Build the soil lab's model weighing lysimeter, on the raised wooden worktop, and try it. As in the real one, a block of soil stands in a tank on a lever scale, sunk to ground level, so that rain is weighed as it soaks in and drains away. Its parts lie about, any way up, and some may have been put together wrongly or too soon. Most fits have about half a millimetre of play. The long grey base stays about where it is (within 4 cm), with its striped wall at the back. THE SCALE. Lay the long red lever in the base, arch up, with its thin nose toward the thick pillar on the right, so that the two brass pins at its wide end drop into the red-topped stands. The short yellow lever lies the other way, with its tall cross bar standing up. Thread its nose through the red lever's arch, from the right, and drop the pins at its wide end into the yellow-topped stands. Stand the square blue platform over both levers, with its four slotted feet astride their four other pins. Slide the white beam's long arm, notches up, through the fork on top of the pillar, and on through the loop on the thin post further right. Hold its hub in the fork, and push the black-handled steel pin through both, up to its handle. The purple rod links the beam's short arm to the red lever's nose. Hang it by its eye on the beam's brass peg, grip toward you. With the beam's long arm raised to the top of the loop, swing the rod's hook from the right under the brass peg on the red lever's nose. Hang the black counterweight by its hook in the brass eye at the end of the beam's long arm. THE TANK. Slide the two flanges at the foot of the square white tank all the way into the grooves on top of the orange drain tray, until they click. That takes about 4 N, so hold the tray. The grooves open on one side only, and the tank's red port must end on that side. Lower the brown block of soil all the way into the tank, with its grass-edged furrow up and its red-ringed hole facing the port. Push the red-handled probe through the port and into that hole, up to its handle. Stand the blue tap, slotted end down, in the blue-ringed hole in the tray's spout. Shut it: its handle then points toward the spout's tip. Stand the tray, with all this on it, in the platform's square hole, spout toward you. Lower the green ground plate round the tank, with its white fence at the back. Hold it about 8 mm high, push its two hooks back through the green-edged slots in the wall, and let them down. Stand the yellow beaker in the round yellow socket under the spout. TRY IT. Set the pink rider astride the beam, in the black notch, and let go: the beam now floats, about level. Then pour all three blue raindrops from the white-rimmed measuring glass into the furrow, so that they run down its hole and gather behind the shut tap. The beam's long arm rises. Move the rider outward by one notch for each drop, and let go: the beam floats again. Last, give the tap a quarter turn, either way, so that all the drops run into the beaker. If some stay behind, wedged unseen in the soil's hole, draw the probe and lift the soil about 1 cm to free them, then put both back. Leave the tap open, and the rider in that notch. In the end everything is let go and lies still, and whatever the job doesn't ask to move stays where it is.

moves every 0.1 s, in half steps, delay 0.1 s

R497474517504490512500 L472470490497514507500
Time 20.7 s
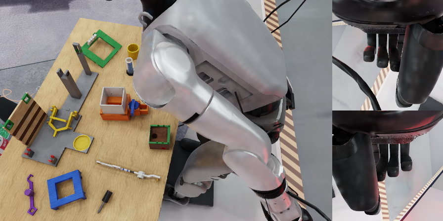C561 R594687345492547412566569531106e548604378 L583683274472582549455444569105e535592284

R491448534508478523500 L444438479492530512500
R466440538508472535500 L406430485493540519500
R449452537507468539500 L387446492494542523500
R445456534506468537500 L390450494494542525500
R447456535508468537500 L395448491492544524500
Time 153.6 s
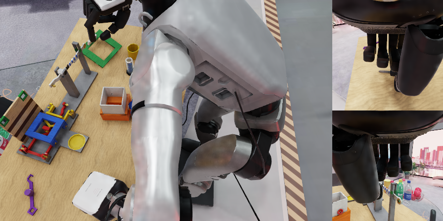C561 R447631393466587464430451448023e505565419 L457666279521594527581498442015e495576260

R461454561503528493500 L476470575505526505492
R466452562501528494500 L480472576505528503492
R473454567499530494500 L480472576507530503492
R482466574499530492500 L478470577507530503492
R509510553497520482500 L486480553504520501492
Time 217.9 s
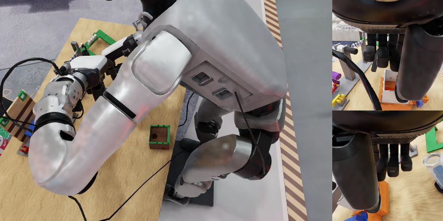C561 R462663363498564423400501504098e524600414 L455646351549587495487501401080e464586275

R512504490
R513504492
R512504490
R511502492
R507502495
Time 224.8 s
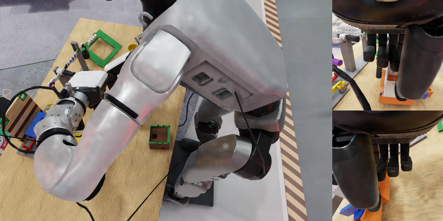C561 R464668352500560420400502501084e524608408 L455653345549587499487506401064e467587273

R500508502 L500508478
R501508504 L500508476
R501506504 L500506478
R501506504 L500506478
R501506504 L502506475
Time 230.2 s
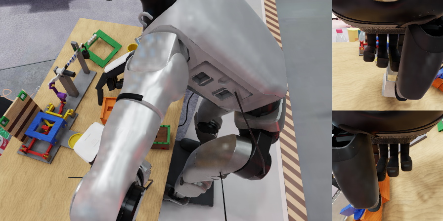C561 R464669353500561421400501501084e524608408 L458660308530585543577505437064e483577262

L519508495501472496490
L514504500499486496490
L511500502
L511498506
L513498508
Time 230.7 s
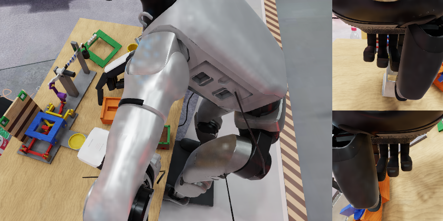C561 R464669353500561421400501501084e524608408 L459662306525585546585504447064e485580262

L514498510
L511500506
L509500505
L507500503
L505500503
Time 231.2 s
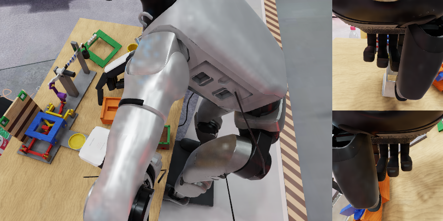C561 R464669353500561421400501501084e524608408 L461662307526585546585504447064e485580262

hold
hold
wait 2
L500506500500500502490
R500500498498500498490 L500512500499500504490
L500516498497500507490
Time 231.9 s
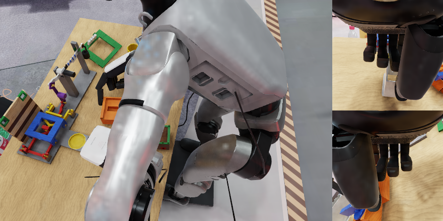C561 R464669353500561421400501501084e524608408 L461662308526584548584504447064e486581262

R498500498495500497490 L497518492495500505490
R498498498495500495490 L495518493
L495512493
R496498501 L495506495
R494498501 L495502495
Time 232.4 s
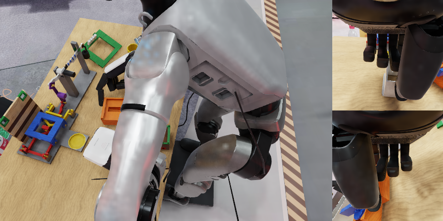C561 R465669353502559419400505501084e523608408 L462665308525585546584505447064e487584262

R496498501 L495502495
R496498501 L495502497
R496498501 L495502497
R500500500 L500500500500500500490
hold
hold
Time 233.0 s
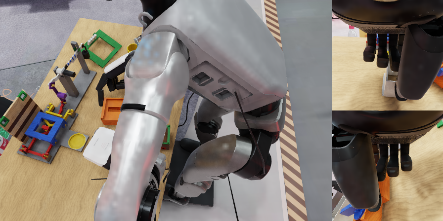C561 R465669353502559419400505500084e523608408 L461665308525585546584505446064e487584262

hold
L500500500500500500538
L500500500500500500538
L500500500500500500527
L500500500500500500506
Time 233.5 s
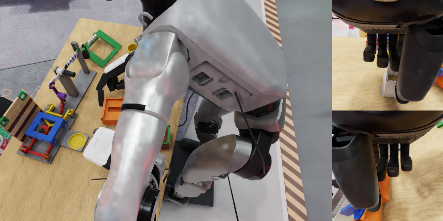C561 R465669353502559419400505501084e523608408 L461665308525585546584505446088e487583262

hold
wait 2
L502492500500516500510
L502486502500534502510
L505482503501546504510
L508484509502548502507
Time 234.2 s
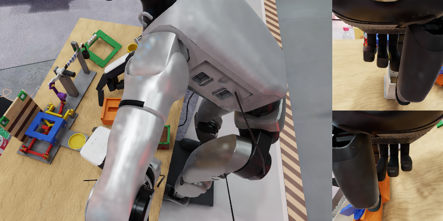C561 R465669353502559419400505501084e523608408 L460662309531586541573506432097e484579262

L509488505500548502505
L507492505500548502500
L507494503500548502500
L502492502498548502500
L502494498498548502500
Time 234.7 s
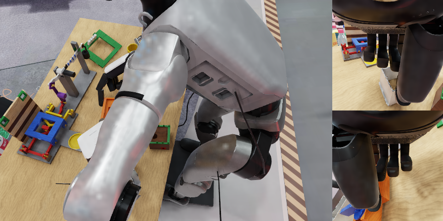C561 R465669353502559419400505501084e523608408 L460660312541587529547508412098e480575263

L500496498498546502500
L499500496498546502500
L498500498498546502500
L498502498498546502500
L495502497499546504500
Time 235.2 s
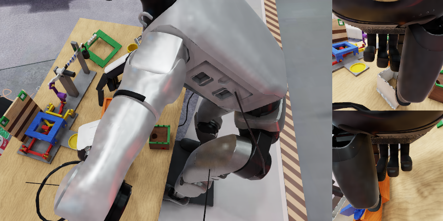C561 R465669353502559419400505501084e523608408 L461660315546588513512508401098e477576264

L495500495499546504500
L491500495499544504500
L490500500501544504500
L490502500500542502500
L492502499498542502494
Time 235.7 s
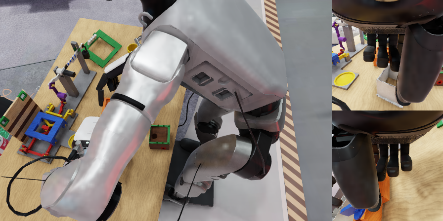C561 R465669353502559419400505501084e523608408 L463661317545589495475508404098e473581267

L489502498499542504494
L490502500501542504493
L492504499500542502495
L494502499500526502500
L494498499500510500500
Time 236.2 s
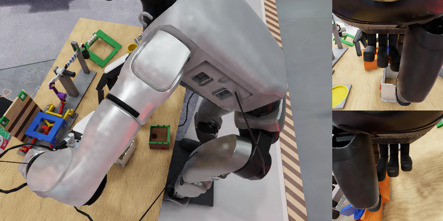C561 R465669353502559419400505501084e523608408 L464663317539590480443506418093e468586272

L492492503
L489492510
L488490512504494501500
L486490512504494501500
L488490514504494501500
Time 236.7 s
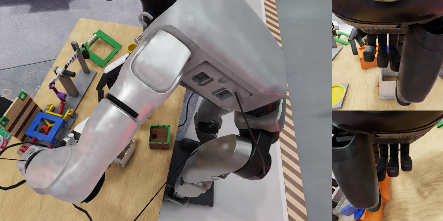C561 R465669353502559419400505501084e523608408 L464663317539590479444506418093e467586273

L492494512
L495496507
L496498503
hold
hold
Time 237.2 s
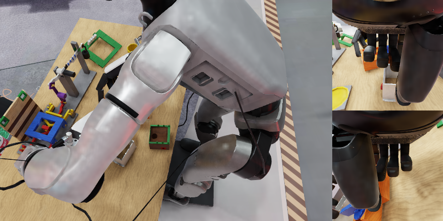C561 R465669353502559419400505501084e523608408 L463662318539590481445507417093e467586273

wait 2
L500506502
L501510506500498500500
L503514508
L503514504
L502514502
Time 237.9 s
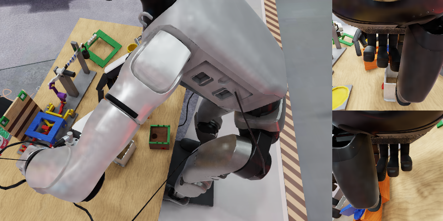C561 R465669353502559419400505501084e523608408 L463663319540590482446507416093e467587273

L504512497
L506512497
L507510493498500500460
L507508495500500498460
L507504495500500500460
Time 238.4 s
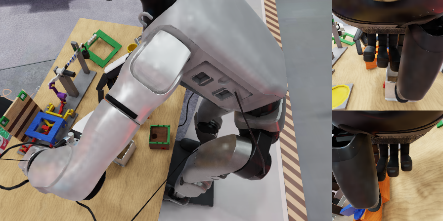C561 R465669353502559419400505501084e523608408 L462665319539590483447507416063e467588274

L508504497500502498460
L508504497498502500460
L508506497498502498460
L506504497
L506504497
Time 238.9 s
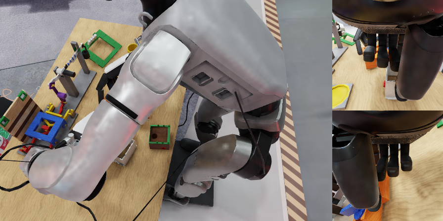C561 R465669353502559419400505501084e523608408 L462665319539590483447507416063e468588273

L506504497
L506504497
L506504497
L506504497
L506504497
L506504497
L505496495500486498490
L505486495500472498490
L504484497500460498490
L495484509502456502490
L487484520507454503490
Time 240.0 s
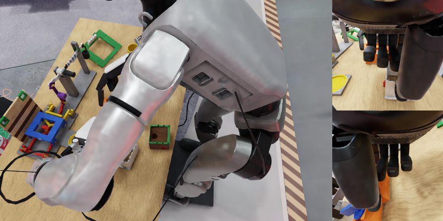C561 R465669353502559419400505501084e523608408 L464665315544589488464505407064e472585269

L485482521509454505490
L485484519507454505490
L484484515507454505490
L483486517507454503490
L484488515505454503490
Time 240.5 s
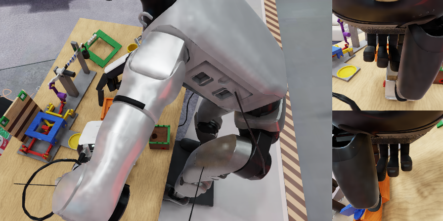C561 R465669353502559419400505501084e523608408 L462663314545589504497506400064e478580265

L486492512505454503490
L490492512505454503490
L489492510505456503490
L493492507502456502490
L495494507502456502490
